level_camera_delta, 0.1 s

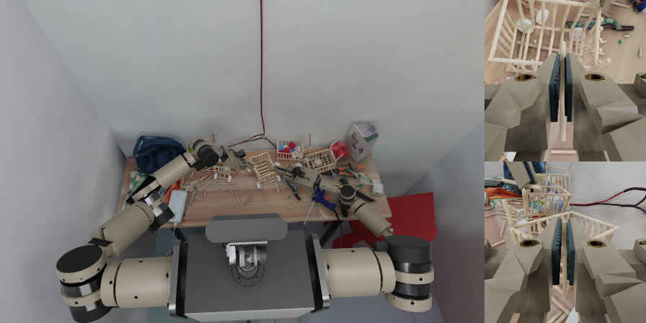R 137 1133 657, -84 24 49, 49 -7 87, 4. L 17 1115 663, 62 77 16, 42 -16 -89, 3. Camera 1267, -1 85 52, 100 2 0

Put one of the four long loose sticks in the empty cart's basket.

R500500500500500500498 L506497507497491498497
